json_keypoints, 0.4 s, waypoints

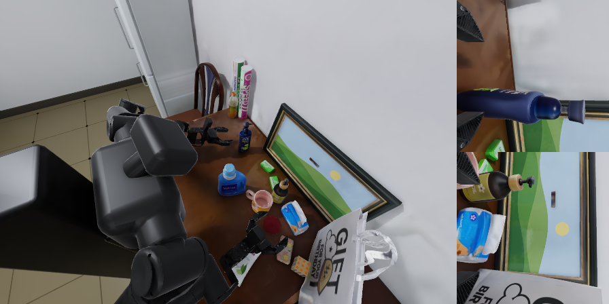R 373 -232 190, 95 12 -28, 12 -99 -1, 108. L 462 340 115, 93 -18 -32, -19 -98 0, 92. Camera 89 -313 949, 29 53 -80, 88 -47 0
{"right": {"points": [258.6, -246.7, 223.5, 365.3, -168.9, 191.0, 380.7, -295.9, 189.3]}, "left": {"points": [350.4, 361.6, 153.2, 451.7, 285.3, 114.9, 472.7, 395.6, 115.2]}}

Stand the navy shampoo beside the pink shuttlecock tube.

{"left": {"points": [347.6, 326.3, 169.9, 440.4, 242.5, 126.1, 470.1, 351.0, 125.9]}}
